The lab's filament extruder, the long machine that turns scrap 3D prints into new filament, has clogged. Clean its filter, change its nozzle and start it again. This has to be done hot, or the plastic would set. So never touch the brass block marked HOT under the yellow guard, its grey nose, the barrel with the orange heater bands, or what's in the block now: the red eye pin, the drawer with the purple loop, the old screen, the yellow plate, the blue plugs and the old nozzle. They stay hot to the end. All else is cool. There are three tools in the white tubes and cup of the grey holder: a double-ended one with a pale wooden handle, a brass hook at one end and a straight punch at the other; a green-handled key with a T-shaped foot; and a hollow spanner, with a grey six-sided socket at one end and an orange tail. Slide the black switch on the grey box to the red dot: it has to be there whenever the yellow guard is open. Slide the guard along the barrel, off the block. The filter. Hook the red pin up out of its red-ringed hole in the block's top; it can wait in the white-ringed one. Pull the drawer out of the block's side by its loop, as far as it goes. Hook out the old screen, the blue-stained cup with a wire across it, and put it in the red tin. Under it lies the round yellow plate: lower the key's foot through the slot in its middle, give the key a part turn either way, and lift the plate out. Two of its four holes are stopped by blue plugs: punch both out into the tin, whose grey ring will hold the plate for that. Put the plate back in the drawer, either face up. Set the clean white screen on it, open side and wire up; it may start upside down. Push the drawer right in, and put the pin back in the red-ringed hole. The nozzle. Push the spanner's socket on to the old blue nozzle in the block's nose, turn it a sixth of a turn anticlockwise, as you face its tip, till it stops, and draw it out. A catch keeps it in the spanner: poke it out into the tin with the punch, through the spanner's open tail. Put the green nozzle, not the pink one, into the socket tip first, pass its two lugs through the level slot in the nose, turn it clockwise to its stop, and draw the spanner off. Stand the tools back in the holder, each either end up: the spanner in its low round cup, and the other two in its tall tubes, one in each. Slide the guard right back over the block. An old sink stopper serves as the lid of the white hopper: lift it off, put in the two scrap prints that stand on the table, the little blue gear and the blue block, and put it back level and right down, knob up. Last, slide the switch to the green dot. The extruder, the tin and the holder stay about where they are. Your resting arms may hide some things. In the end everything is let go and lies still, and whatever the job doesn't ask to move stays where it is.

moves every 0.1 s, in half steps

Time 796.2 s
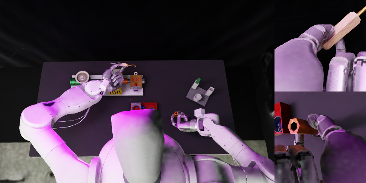C569 R555797329455542579587498550018e627725247 L480752385555450567567575500010e403706296

R500512500e501496512
R500510500e505490516
R502506502
R500504500
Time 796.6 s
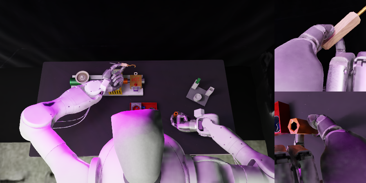C569 R555798329455542579587499550018e628724249 L480752385555450567567575500010e403706296

R500504498
R502496498
R502488498
R500478500
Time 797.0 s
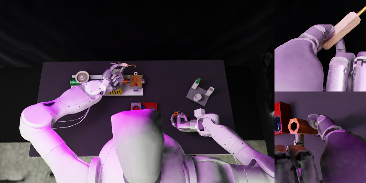C569 R555797329455542579587499550018e628722249 L480752385555450567567575500010e403706296

R500474500e511466513
R502476500e511466515
R502478502
R500490500
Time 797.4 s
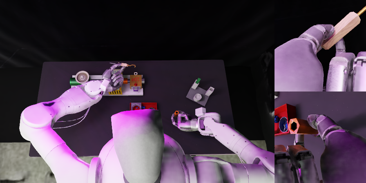C569 R555792329455542579587499550018e630717251 L480752385555450567567575500010e403706296

hold
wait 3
R498500500e500502500
R498500500502498498490e500502500
R496500500504494496490e498504500
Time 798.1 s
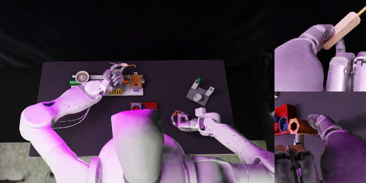C569 R555792329455542579586497551018e630717251 L480752385555450567567575500010e403706296

R494500502508490495490e498506502
R492500501511488493490e498508502
R490500501513486491490e498510502
R488502503517484489490e496512502
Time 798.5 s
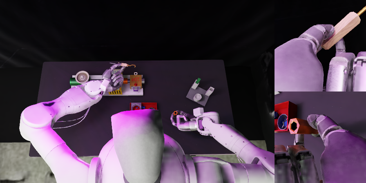C569 R553793329450538578580487558018e630718252 L480752385555450567567575500009e403706296

R486502503519482487490e496514502
R486502505519480485490e496516502
R486502505521478484490e494516504
R487502507524478482490e494516504
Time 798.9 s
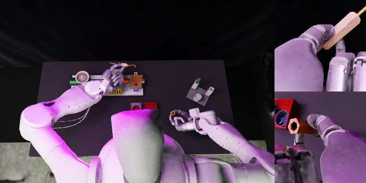C569 R551793330442533575568468566018e628722252 L480752385555450567567575500009e403706296

R487502509524478482490e494518505
R487502513526478480490e493518507
R487502515528476478490e491520507
R487502517528476476490e491520507
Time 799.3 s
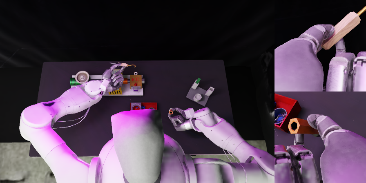C569 R548794333434528570549445568018e627725254 L480752385555450567567575500009e403706296

R488500521530478476490e491520509
R490498525530478474490e491520509
R490496527530478474490e489520511
R490494529532478475490e489520511
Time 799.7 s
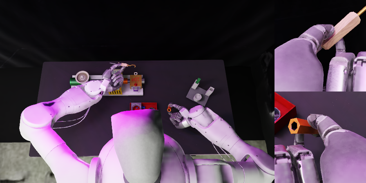C569 R547794338428526565525423559018e625730256 L480752385555450567567575500009e403706296

R491490531532480475490e489518513
R491488535532482475490e489518513
R493486538532484473490e489518515
R493482538530484472490e489516515
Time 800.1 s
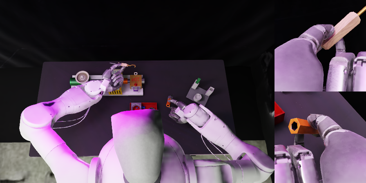C569 R545791346425526561501408540018e623733258 L480752385555450567567575500009e403706296

R493478540530486474490e489516515
R493474540530488476490e489516513
R493472538530490476490e489514513
R493472538530490478490e489512513
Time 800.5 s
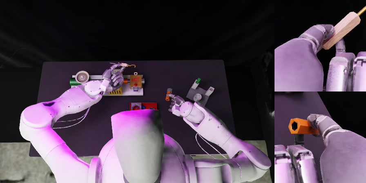C569 R544786354425526560481404518018e620736261 L480752385555450567567575500009e403706296

R493470536528492480490e489512513
R493470532526494480490e491510513
R494470530524494482490e491508513
R494470528521494486490e491508511
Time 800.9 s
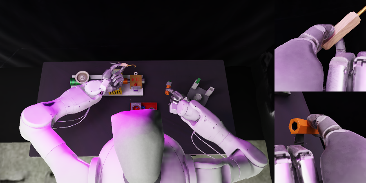C569 R543780361425526561467406499018e619738264 L480752385555450567567575500009e403706296

R494474524519496487490e493508509
R494478520517498489490e493506509
R495480516513498491490e495504508
R497484510509498493490e496504506
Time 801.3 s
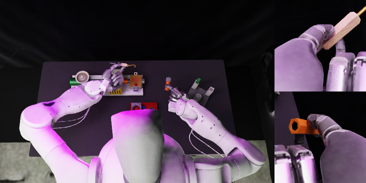C569 R542776364426525562460409488018e617739265 L480752385555450567567575500009e403706296

R498490506506500496490e498502502
R500496504e500502502
hold
hold
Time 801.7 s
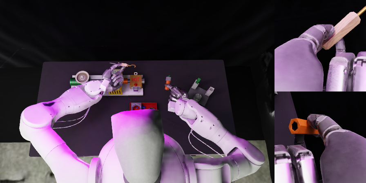C569 R542775365426524563459410487018e617739266 L480752385555450567567575500009e403706296

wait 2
R500498502e500500502
R504498506504500496490e500500502
R507498515511498491490e498502504
R508496521515496487490e496504506
R510496527517496483490e493506507
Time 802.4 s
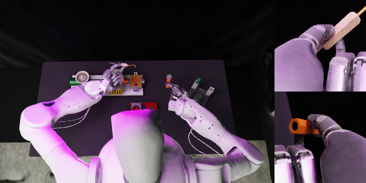C569 R544775368427524564453415478018e617740266 L480752385555450567567575500009e403706296

R510496531522496480490e491508509
R509496533526494478490e491508509
R507496533528492474490e491508509
R505494533528490470490e489508511
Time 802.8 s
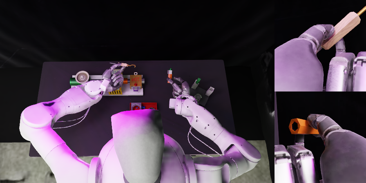C569 R546774375428525565440431460017e614742269 L480752385555450567567575500009e403706296

R501494532531488466490e487508513
R497496532531486464490e487510515
R492500527531484462490e487510515
R486502523531482460490e485510515
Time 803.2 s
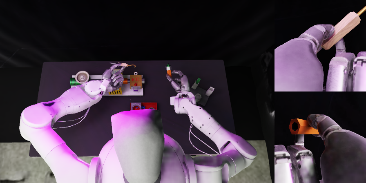C569 R545773382429530563430462439017e612744271 L480752385555450567567575500009e403706296

R480506520529480458490e485508517
R477512516530480456490e485508517
R473516512528478454490e485508517
R471522508526476454490e485508517
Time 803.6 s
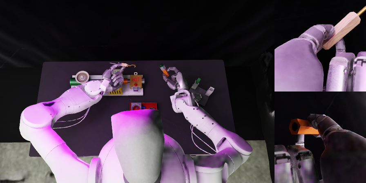C569 R539776385431541559435500424017e608745275 L480752385555450567567575500009e403706296

R469528506524474454490e485506517
R470534502522474454490e485506517
R472538500520476453490e485506515
R474542498518476455490e485506515
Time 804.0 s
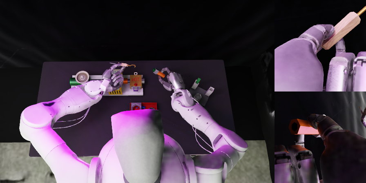C569 R533784385437555554457533416017e605747278 L480752385555450567567575500009e403706296

R476544496516476457490e485504515
R480546494511478459490e487504515
R484544495511480463490e487502513
R488540495509482467490e489502511
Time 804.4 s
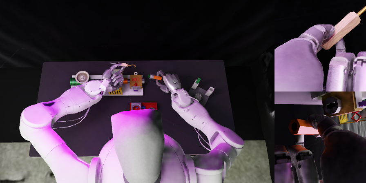C569 R530794384447568550483550415017e602747281 L480752385555450567567575500009e403706296

R492538495506484470490e489502509
R496532498506486474490e491502509
R496526498506488478490e493500507
R498518498503492486490e496500506
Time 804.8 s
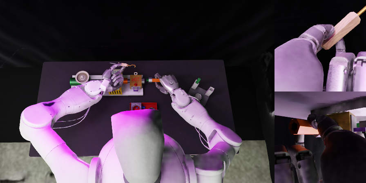C569 R529800383455575548501555416017e601748283 L480752385555450567567575500009e403706296

R500510500503496492490e498500502
Re498500500
hold
hold
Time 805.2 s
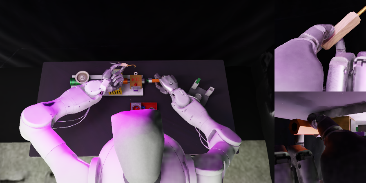C569 R529801383456576549503555417017e600748283 L480752385555450567567575500009e403706296

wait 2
R494500500498500502490
R488500499
R488500499496500500490
R492500499
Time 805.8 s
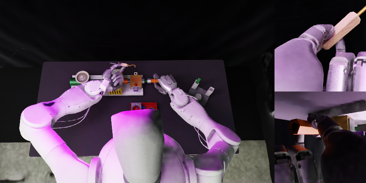C569 R527801383456576547503554416017e600748283 L480752385555450567567575500009e403706296

R494500500
R492500499
R492500501
R494500502
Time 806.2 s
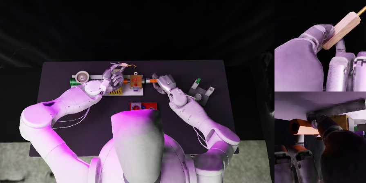C569 R525801383456577547503553416017e599748284 L480752385555450567567575500009e403706296

R496500500
R494500500
R492500499
R490500499
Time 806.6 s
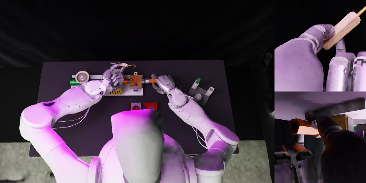C569 R524801383456577547503553416017e598748284 L480752385555450567567575500009e403706296

R496500502
R498500502496500502490e503492510
R496500500492500501490e503490510
R500500500488500499490
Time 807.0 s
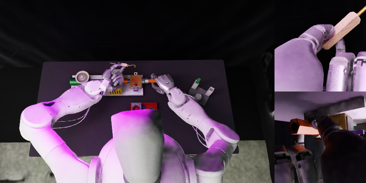C569 R523801383455578544503550413017e598747285 L480752385555450567567575500009e403706296

R502500500484500499490
R500500500482500499490
R500500500482500499490
R500500500482500501490
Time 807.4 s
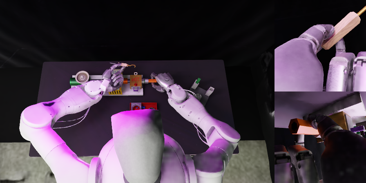C569 R523801383456584533503538408017e599746287 L480752385555450567567575500009e403706296

R500498500482500501490
R500498500484500499490
R500500502484500499490
R500500502482500501490
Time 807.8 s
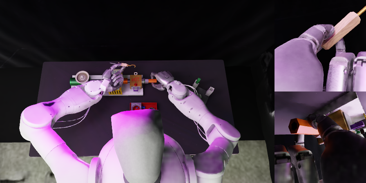C569 R523801382456587522503526403017e598744289 L480752385555450567567575500009e403706296

R500500500482500501490
R500498500482500499490
R500498500482500499490
R500498500482500501490
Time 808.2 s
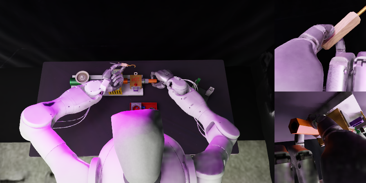C569 R523801382457590509503512401017e597743292 L480752385555450567567575500009e403706296

R500500500482500501490
R500500502484500499490
R500498502484500499490
R500498500482500501490
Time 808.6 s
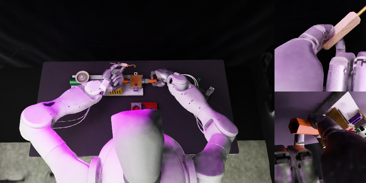C569 R523801382457590498504499400017e595742295 L480752385555450567567575500009e403706296

R500500500482500501490
R500500500482500499490
R500498500482500499490
R500498502482502499490
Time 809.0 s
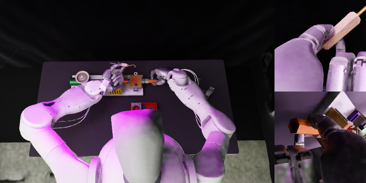C569 R523801382457589485503485401017e592740298 L480752385555450567567575500009e403706296

R500498502482502501490
R500500500484500501490
R500500500484500499490
R498498500482500499490
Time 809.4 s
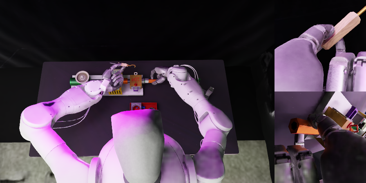C569 R523801382457587474503473404017e588739301 L480752385555450567567575500009e403706296

R498498500482500499490
R498500500482502499490
R498500500482502501490
R500498500482500501490
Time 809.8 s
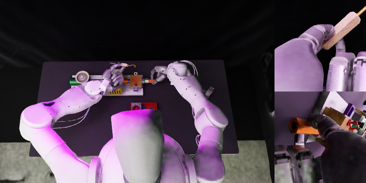C569 R523801382457582463502460409017e583737305 L480752385555450567567575500009e403706296

R500498500484500499490
R498498500484502499490
R498500500482502501490
R498500500482500501490
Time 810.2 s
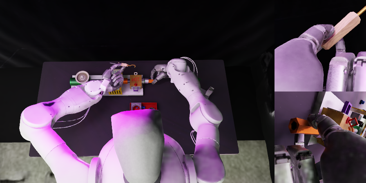C569 R523801382457577452501448415017e577734309 L480752385555450567567575500009e403706296

R498498500482500499490
R498498500486500499490
R498500500490500499490
hold
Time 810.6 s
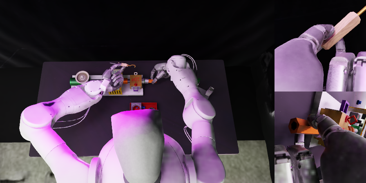C569 R523801382457572446501440420017e569731312 L480752385555450567567575500009e403706296

hold
hold
hold
R500500500504500500490
R502500502508500501490
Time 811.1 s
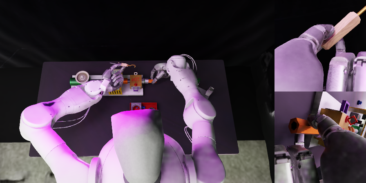C569 R523801382458573447501441419017e570731312 L480752385555450567567575500009e403706296

R506500500508500501490
R510500501508500501490
R514500501
R514500501
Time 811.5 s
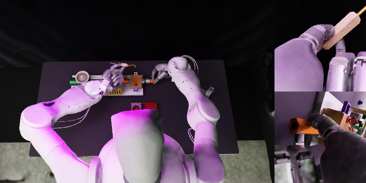C569 R525801382457575449501445417017e574733310 L480752385555450567567575500009e403706296

R510500501
R510500501502500498490
R510498501e518494499
R510500499
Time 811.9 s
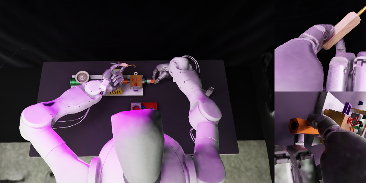C569 R527801382457575450501445416017e576732310 L480752385555450567567575500009e403706296

R510498501
R508500501502500500490
R508500501
R508500499
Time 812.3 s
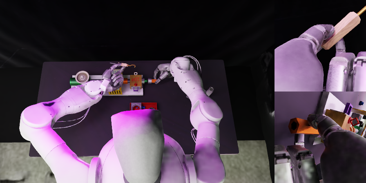C569 R528801382457576450501446416017e577732310 L480752385555450567567575500009e403706296

R506500498
R508500501
R508500501502500500490
R506498498e516494499
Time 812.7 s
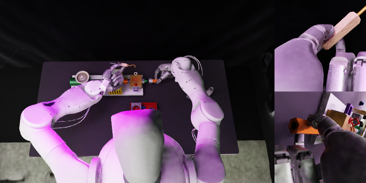C569 R530801382457576451501446416017e578731310 L480752385555450567567575500009e403706296

R508500499
R510500501
hold
hold
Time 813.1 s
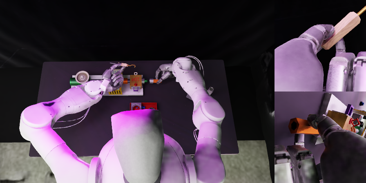C569 R531801382457576451501446416017e579731310 L480752385555450567567575500009e403706296

hold
hold
hold
hold
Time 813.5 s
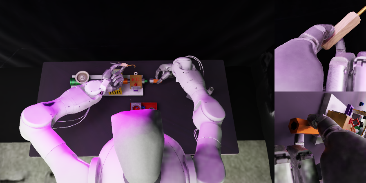C569 R531801382457576451501446416017e580731310 L480752385555450567567575500009e403706296

hold
R500498500502502502490e508502497
R498494500501506510490e517506491
R500490498501510518490e525510486
R502480498502516528490e540514477
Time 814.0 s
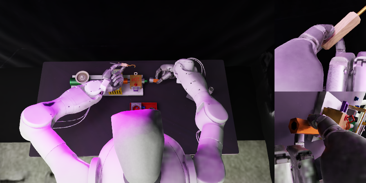C569 R530799382447571454502447415017e584732307 L480752385555450567567575500009e403706296

R510470501501522534490e551516468
R520458504503526538490e557516460
R532444507505530543490e564514453
R548430508504534545490e571510446
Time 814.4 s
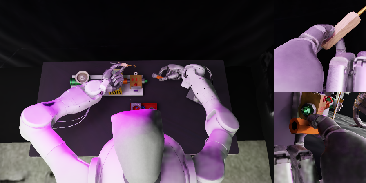C569 R535788383420552470500450414017e597735298 L480752385555450567567575500009e403706296

R560418507504536546490e573502440
R574408508504538545490e571496436
R582398505505538543490e570488431
R586394499503538540490e568480429
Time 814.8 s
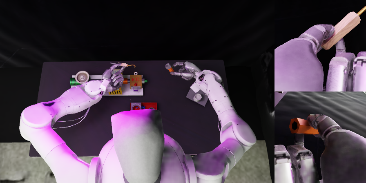C569 R550767385402521497492451413017e611734285 L480752385555450567567575500009e403706296

R587392495501534536490e562470431
R583394489499530532490e555464434
R574398484500528530490e551458438
R560406481498524526490e543454443
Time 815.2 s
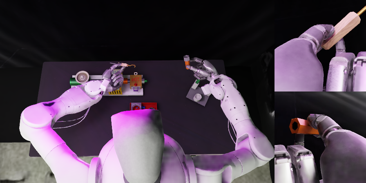C569 R567745382402497519485449415017e622726272 L480752385555450567567575500009e403706296

R546414480496520522490e536452453
R532428480495516518490e529454460
R522442482495510514490e521458468
R513456485493508511490e516464475
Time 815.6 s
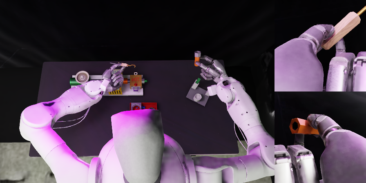C569 R573730379406485529484444419017e628718264 L480752385555450567567575500009e403706296

R505468488495506508490e511474483
R501482492e507484491
R500494496e502492496
hold
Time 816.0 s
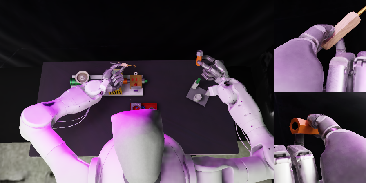C569 R574727378406484531483442420017e629715262 L480752385555450567567575500009e403706296

hold
R498498498
R498498498
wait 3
R498498500498500502490e500500500
